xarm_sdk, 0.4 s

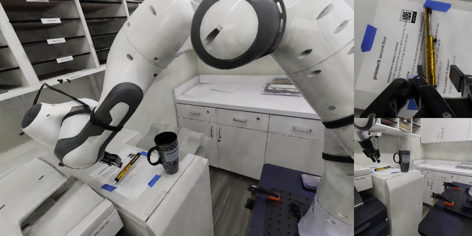R 679 93 76, 7 -50 -87, -99 -13 0, 43. Camera 158 400 510, 49 -74 -45, -86 -49 -13
arm.set_servo_cartesian([679.4, 92.6, 76.0, 179.9, -30.0, -82.3])
arm.set_gripper_position(420)

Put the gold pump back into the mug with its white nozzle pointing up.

arm.set_servo_cartesian([674.0, 118.6, 74.8, 179.9, -17.9, -82.1])
arm.set_gripper_position(425)
